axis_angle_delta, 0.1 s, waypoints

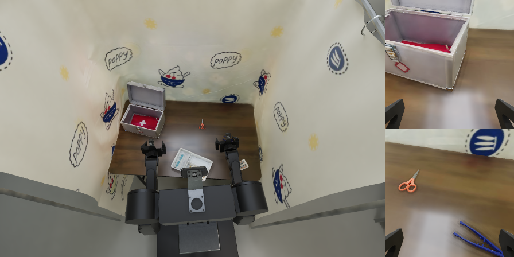R 443 -224 105, 88 6 -47, 8 -100 3, 99. L 439 226 121, 93 -1 -38, -1 -100 -1, 99. Camera -112 20 1296, 48 -3 -88, -7 -100 0

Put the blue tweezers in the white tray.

right position: 2.4 -1.0 -3.0; rotation: -0.20 0.78 0.59 12.5
left position: 0.0 -0.2 -0.1
